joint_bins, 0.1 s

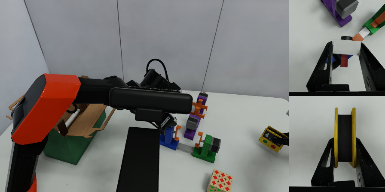R joints -38 111 -74 47 46 -80, 317 -434 69, 48 51 -71, 70 -71 -4, 24. L joints -54 114 -94 23 -1 3, 299 -60 130, 39 -57 -72, -82 -58 1, 34. Camera -154 -37 593, 77 10 -63, 13 -99 0

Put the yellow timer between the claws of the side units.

130 126 115 144 128 128 35 128 128 128 128 128 128 0
